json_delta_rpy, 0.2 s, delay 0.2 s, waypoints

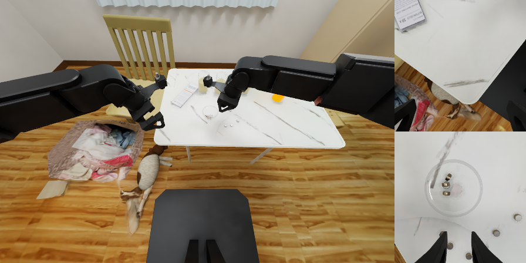R 555 -77 76, 7 19 -98, 93 -38 -1, 25. L 484 171 121, 19 -28 -94, -82 -57 0, 99. Base. Camera 218 24 468, 50 0 -87, 0 -100 0

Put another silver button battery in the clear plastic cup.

{"right": {"position": {"x": -6.1, "y": -34.4, "z": -0.1}, "rotation": {"roll": 1.1, "pitch": -0.8, "yaw": -2.5}, "grip": 0.26}, "left": {"position": {"x": 0.9, "y": 0.3, "z": 1.0}, "rotation": {"roll": 0.2, "pitch": -0.6, "yaw": 0.3}}}
